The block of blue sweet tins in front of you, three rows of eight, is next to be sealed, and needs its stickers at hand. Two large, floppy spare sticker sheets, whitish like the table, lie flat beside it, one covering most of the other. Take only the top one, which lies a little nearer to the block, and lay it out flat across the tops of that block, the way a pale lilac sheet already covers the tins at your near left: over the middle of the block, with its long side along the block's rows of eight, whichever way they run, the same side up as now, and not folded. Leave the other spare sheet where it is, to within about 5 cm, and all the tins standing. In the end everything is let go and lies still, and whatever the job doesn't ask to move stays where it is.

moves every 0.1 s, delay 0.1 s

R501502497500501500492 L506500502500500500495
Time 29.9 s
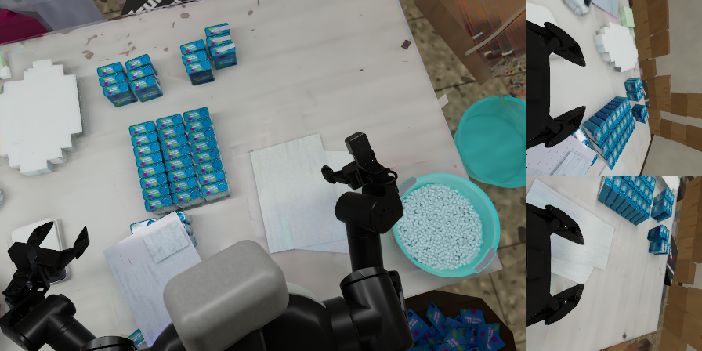C578 R558791328475583550588498548093e569751220 L365791281512559580599501485093e428749179

R501503494500501500492 L511500504500499500495
R501504491500501500493 L515501506499499499495e500496489
R502504492 L516501506e496494485
R502504491500501501500e506497489 L516501504
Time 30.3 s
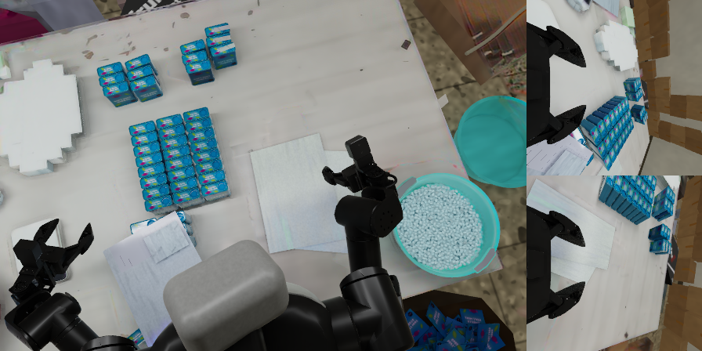C578 R559792326476583551588497547085e569750218 L369791283510559580599500487088e429749177

R502504491500502501500e508496489 L516501505499500499500
R504504491 L516501505
R502503492 L515501505500499500500e496494487
R502503492500502500492 L515501505500499499494e492492484
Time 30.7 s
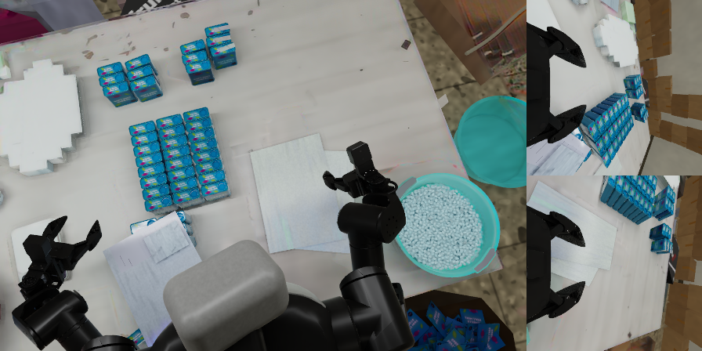C578 R560794322476583551589498545084e570749213 L375791285510559580599499488088e430749175

R501504492500502500492 L516503503498500500494
R501504492500501500494e505496490 L516501505
R502504492e508495489 L516500506499500499500e497497493
R504504491500502500500 L515501505e494495491
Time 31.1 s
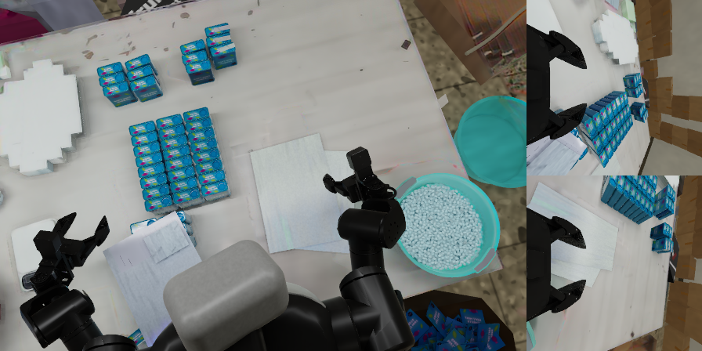C578 R560795320477582552590498543077e569749210 L379791287509560580599499489083e429747172

R503504491 L515501504499500500500
R501504491e504496490 L517501505
R502503492500501500500e508495491 L516501505500499499500
R504503491500502499491 L515501505500499499494e494496493
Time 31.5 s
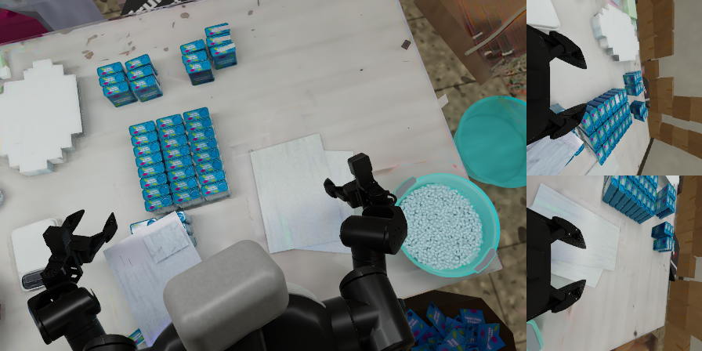C578 R560797316477582552591499542077e570747205 L385792289509560579600498491082e428746170

R503504491500502500491 L515501505499499499494e490495492
R501504491499501500493 L515501504498500500495
R502504492e508495491 L517500506
R502504492500501500500e509493490 L516500506
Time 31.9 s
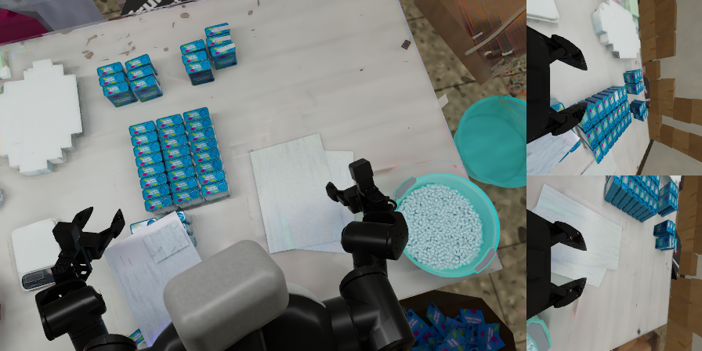C578 R561799313479583552592498540068e570746202 L391792291508561579600497493077e427745169

R503504491 L516500506500499499500e496498497
R503503491500502500500 L515500506e494497497
R501503492 L515501504
R501504492500501500491e507493490 L515501505499500499494
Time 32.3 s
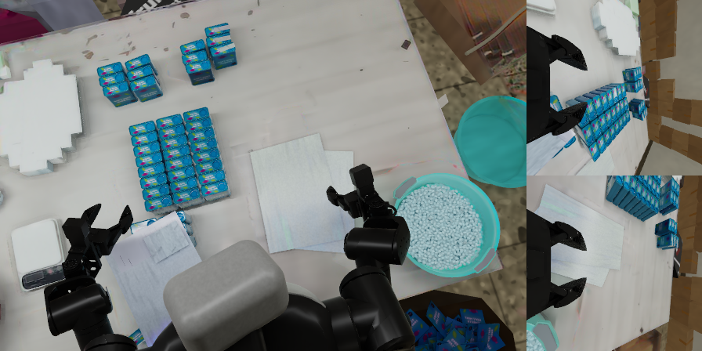C578 R562800310480583553593498538068e571744198 L396792294507561579600496494077e427745168

R502504492500502500491e511492490 L515500505499499499494
R504503491500501500494 L516499507500499499495e497500500
R503503491 L516499507e495499499
R503504491500502500500 L515500505499500500500
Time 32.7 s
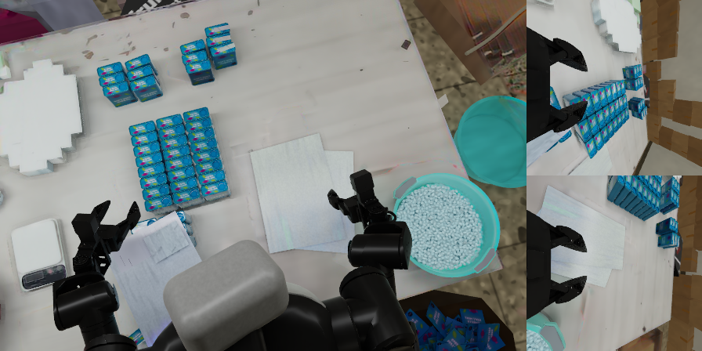C578 R563802307480582553593499536060e573741194 L402792296506562578600495496072e428746169

R502504491 L516500505
R501504491e511491491 L516499507500499499500
R502504492500501500500e515490492 L515500506e498500501
R504503491500501499491 L515499506500499499494e495499501
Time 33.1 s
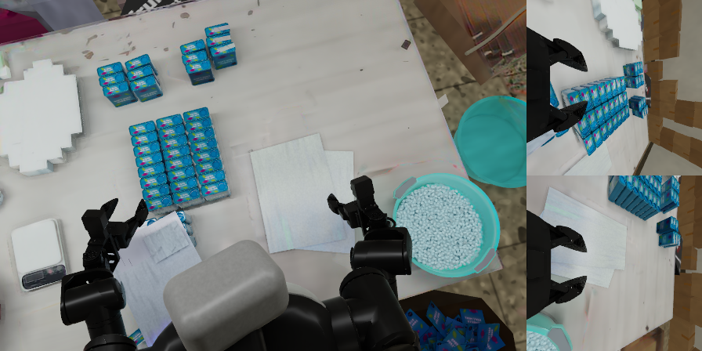C578 R563803304481582554594499534060e573739190 L407793298506563578600494497071e428746170

R502503492500502500491 L514500505500500499494
R502504492500502501493e507492492 L516500506500500499495
R502504492e512490493 L516500506
R505505490499501499500 L516499507500499499500
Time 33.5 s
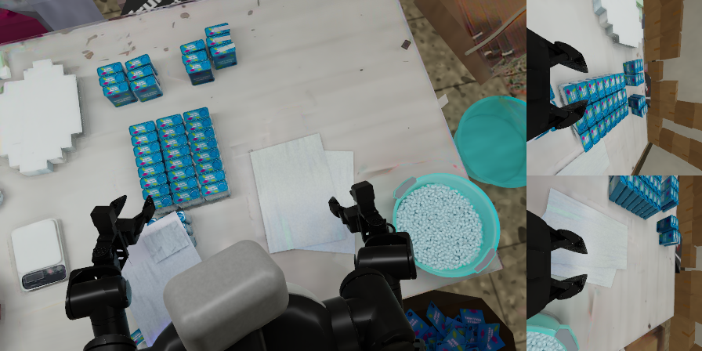C578 R564804301482582555595500532051e575736187 L412793300505563577600494498066e428747171

R503505490 L516499506e497501505
R501504492 L516498507e494501504
R502504492500502500500e512489493 L514500505499500500500
R502505491500502500491e515488493 L515500506499499499494
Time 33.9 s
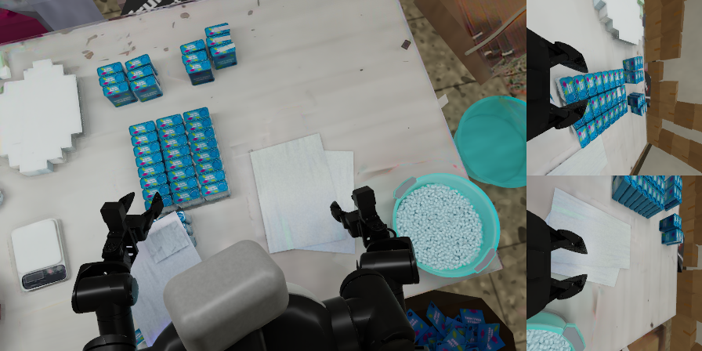C578 R564806298483582555595499531051e577733184 L418793302504564577600493500066e429748173

R504505490499501500491 L516498507500499499494
R503505490499501500494 L516498507e497501505
R503504491e509489494 L516499506e495501505
R502505490500502500500e513487494 L514500506499500499500
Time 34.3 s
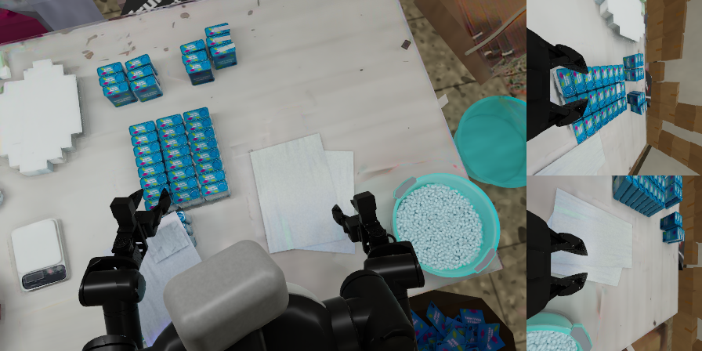C578 R565807295484582555596500529043e580730181 L424793305504564577600492502061e430749175

R503506490 L515501506
R502506490 L516499507
R501505491499501500500 L515501505500499499500e498501505
R501505491499502500491e511489497 L514501505500499499494e496501505
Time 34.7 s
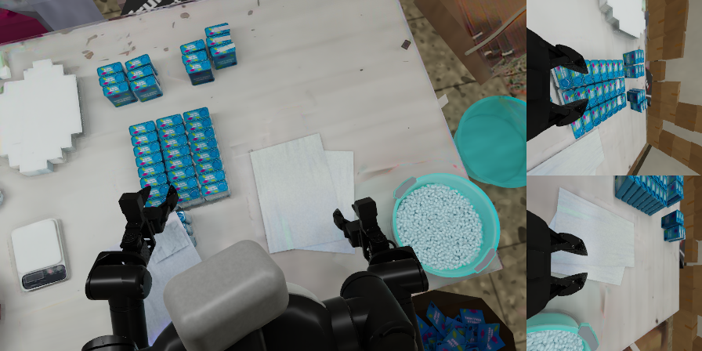C578 R566809292485582555596499527043e583726179 L429793307504564576600491503061e431750178

R501505492500502500491e515487498 L514501505499500500494
R502506490499500500493 L515500506499499500495
R501506490499501501500 L517500507
R501505492 L516500506500499499500e498502507
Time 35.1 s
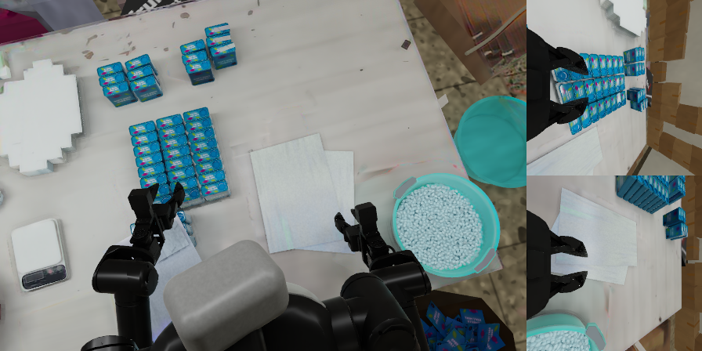C578 R567811289486582556597500525035e586722178 L434793309502565576600491505055e432751181

R501506491e511489498 L516501505e495501507
R501506491500502500500e515488500 L514501506499500499500
R502506490 L515501505
R500507491 L515499506500499499494
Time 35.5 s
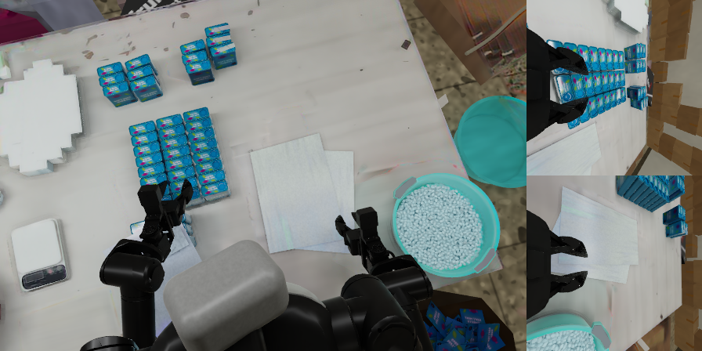C578 R568813286487581556597500523034e589719177 L440793312502566575599490506055e432751183

R501508494 L515500506500499499494e498501508
R501508495499500500500e511496504 L516500506499499499495e494501509
R501508494e513495505 L513501506
R501508494 L516501506
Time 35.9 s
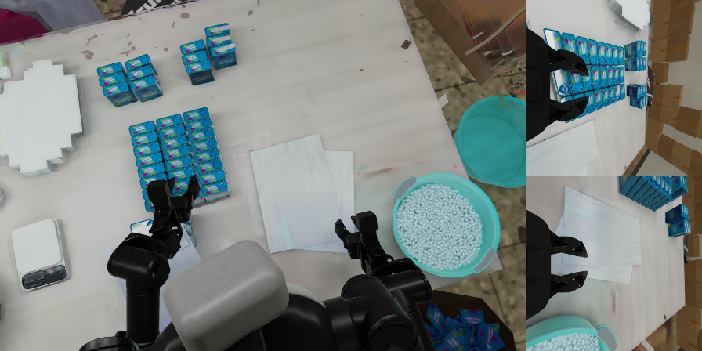C578 R568815284487582556598500522034e591717177 L445793314501566575599489508050e433752187

R500508493498500500500 L516501505500499499500
R501508494 L515500506
R501507496 L515500506e494501510
R500507497e508498505 L515500506499499499494e490500511
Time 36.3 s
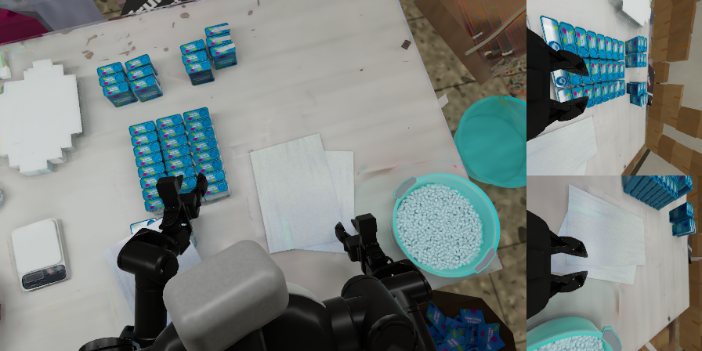C578 R568818282487583555598500522034e592717177 L450794316501566575599489509049e436753189

R500508498e509498506 L513501505499500500494
R500510496499500499500 L515500506
R500510496 L515500506499499499500
R499508498 L516500506
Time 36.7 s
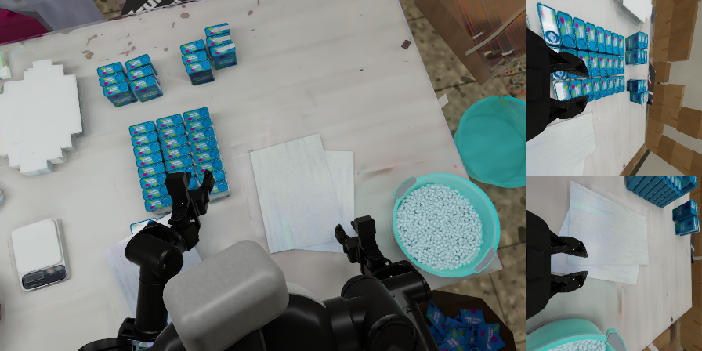C578 R569822281488583554598500522034e594717179 L456794318500567574599488510044e434753193

R500508498499500500500 L516500506e493500511
R500509497e505501505 L515501505500499499500e488500512
R500508498e505501505 L512501505
R500505498 L515501505499500500494
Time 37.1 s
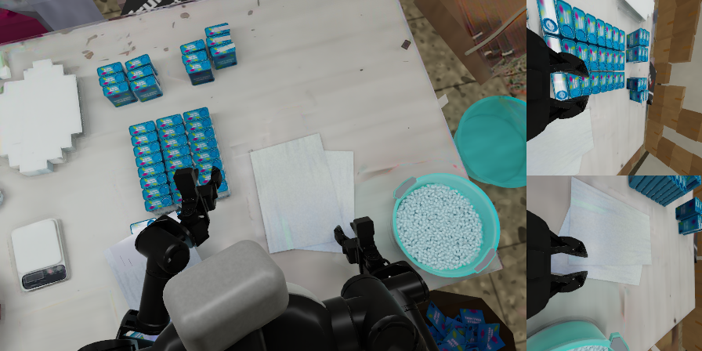C578 R569825280488584554598500522034e595717180 L461794321500568574598487512044e434753197

L515500506499499499494
L516500506500499499495e494499513
L515500506e489499514
L514502505499500501500
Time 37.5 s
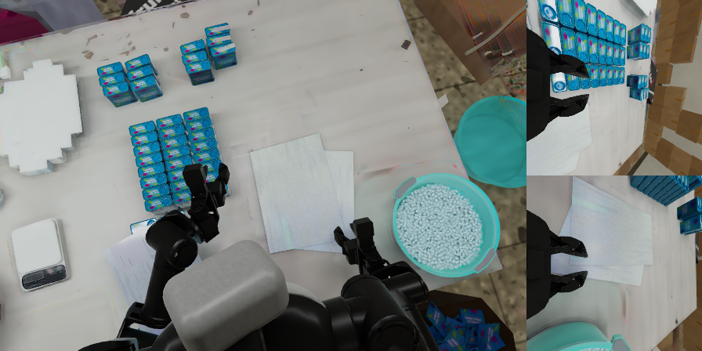C578 R569826279488584553598500522034e595717180 L467794323499568573598486514039e435753201

L515501505
L517500506499500499500e498499513
L514500505500499499500e493498514
Re505499503 L512501506500499500494
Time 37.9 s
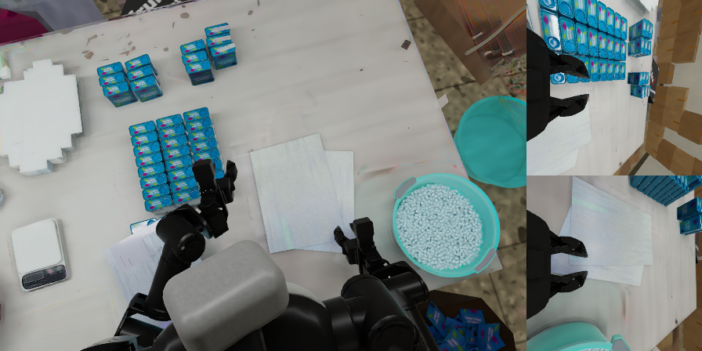C578 R569826279488584553598500522034e595717180 L473794325499569573598486516039e435753206

Re505499503 L514504504499500499494
L516503506e499498513
L515503506499499499500e496498515
L514504505
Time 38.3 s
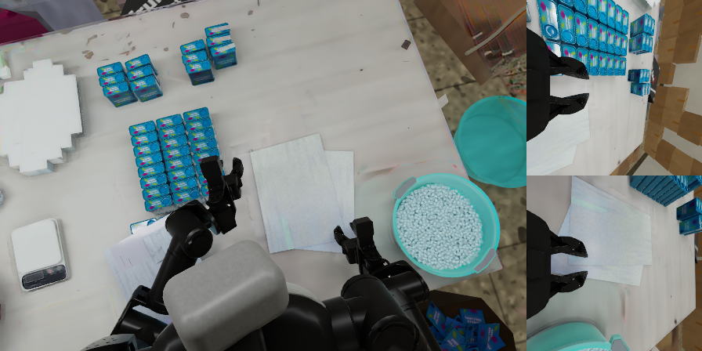C578 R569826280488584554598500522034e596717181 L478795327499569572597484517034e435753210

L514504505
L515503506500499500500
L510502504e494497514
L510505503498500499500e489496516
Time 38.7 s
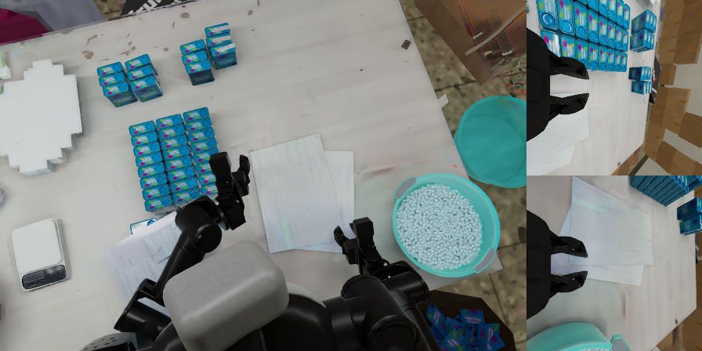C578 R569826279488584553598500522034e596717181 L483796330498570571597484518033e437752214

L506510505
L508511505498501500500
L510511504497501499500
L510510504497500499500e497495517
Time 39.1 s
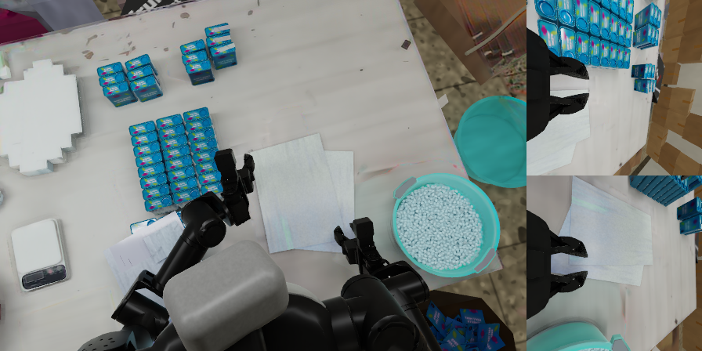C578 R569826279488584554598500522034e596717181 L486800331498572569597485518033e436751220

L510511505497500500500e495494519
L508512505498501501500
L506508503
L507508502498501500500
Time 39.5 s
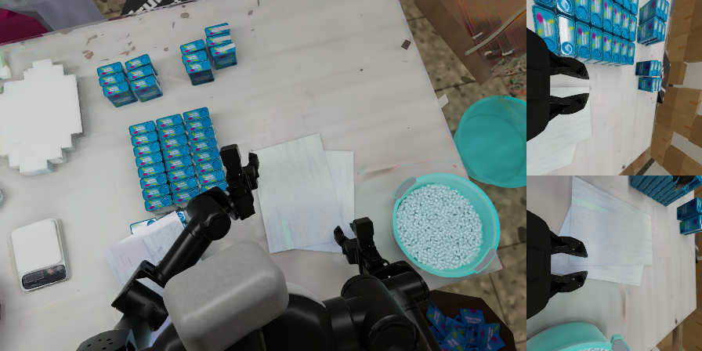C578 R569826279488584554598500522034e596717181 L489804333499574567597485519033e436749225

L506511503498501500500e497494514
L507513503497501499500e495493516
L504514504
L505513504498501500500
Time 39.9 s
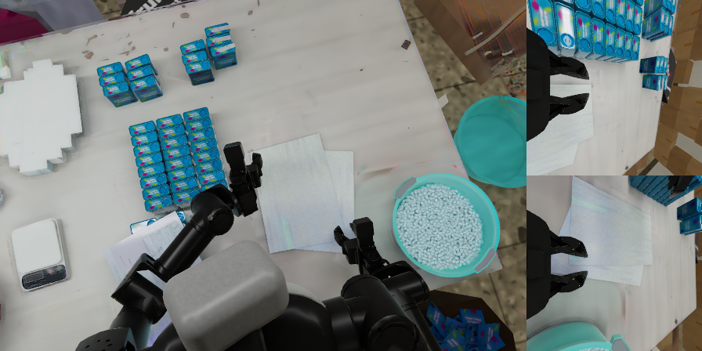C578 R569826279488584554598500522034e596717181 L491809334500577564597484519033e436747230

L508513502497501500500
L507512503
L507511503498500499500e500493514
L504511501e496493513
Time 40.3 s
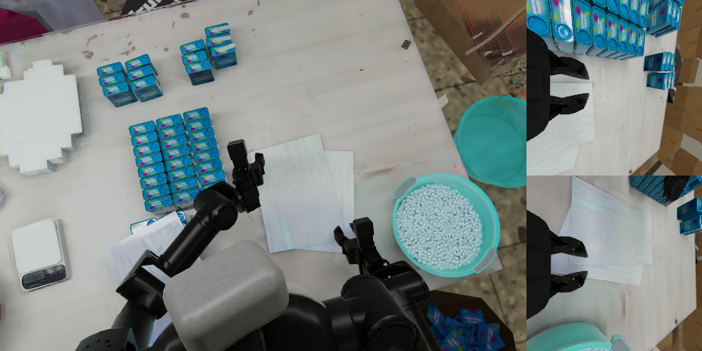C578 R569826279488584554598500522034e596717181 L494814335501579562597484519033e438746232

L498510502
L499512499499501501500
L500511499
L501508501
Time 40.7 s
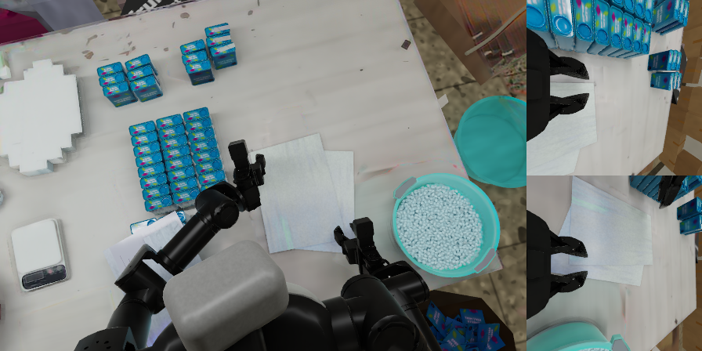C578 R569826279488584554598500522034e596717181 L494818336501579561597484519033e437745236

L502507500499500500500e498495508
L502506500e497494510
L499505501
L499507500
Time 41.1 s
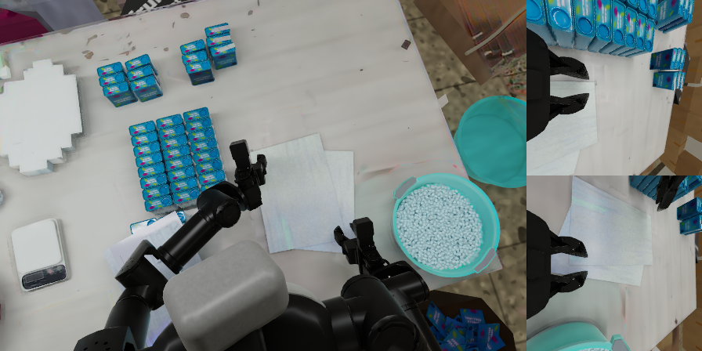C578 R569826279488584554598500522034e596717181 L495821336502580560597484519033e438743238

L499506500
L501505500499500500500
L502504500
L502504500e498496507
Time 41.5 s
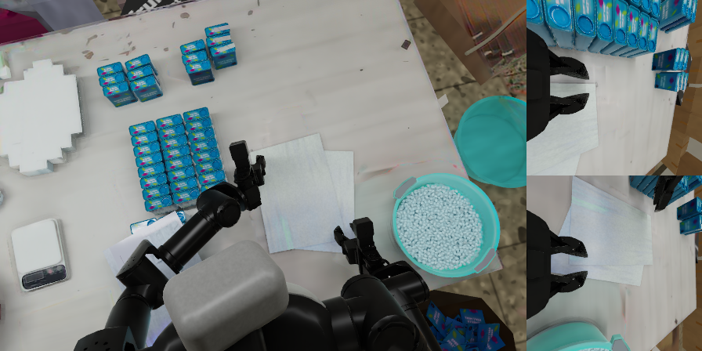C578 R569826279488584554598500522034e596717181 L494823336501580559597485519033e438743238

L501505500e497495507
L499505501
L499506500
L500505500499501500500
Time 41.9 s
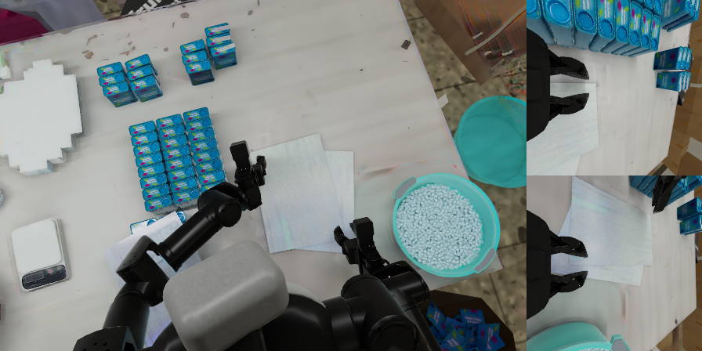C578 R569826279488584554598500522034e596717181 L494825336501581559597485519033e438742240

L502504500
L501503500
L502501499
hold
